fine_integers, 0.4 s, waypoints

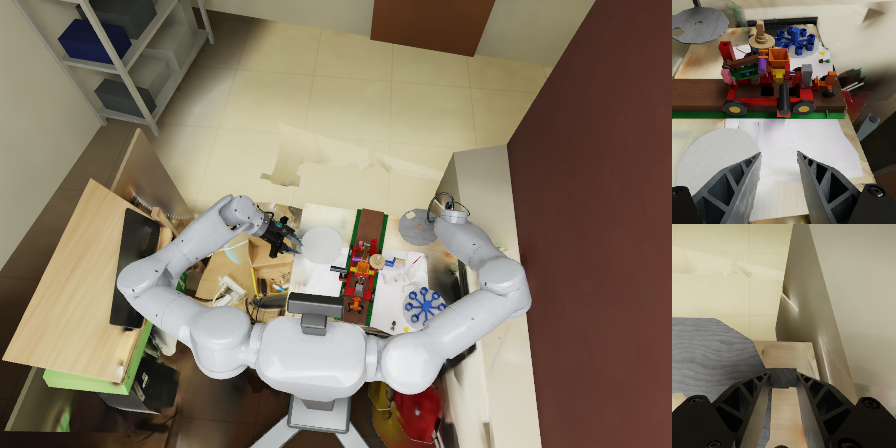R 563 -391 127, 53 -15 -84, -9 -99 12, 17. L 369 109 191, -6 -71 -70, -100 9 0, 28. Camera -155 -47 1355, 48 3 -88, 10 -99 2
56314,-39072,12680,28788,-828,8323,1692,36898,10882,19085,16718,-18219,6976,2787

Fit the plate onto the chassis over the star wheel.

53236,-35893,20240,29712,5825,8425,0,36880,10876,19067,16712,-18237,6984,2835
